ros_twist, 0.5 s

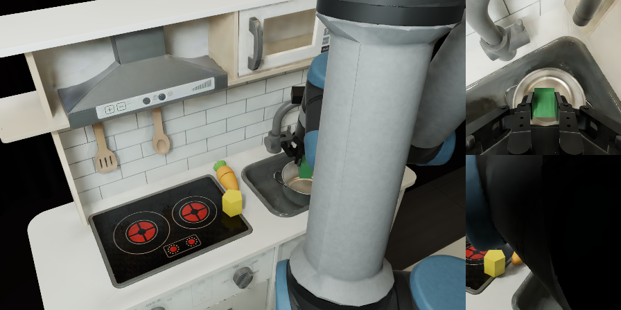R 452 -139 40, 31 -17 -94, -48 -88 0, 25. Camera -113 355 641, 68 -37 -63, -48 -88 0

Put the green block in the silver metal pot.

twist: {linear: {x: 0.015, y: -0.006, z: -0.051}, angular: {x: 0.00, y: 0.00, z: 0.00}}
gripper: {position: 0.000}
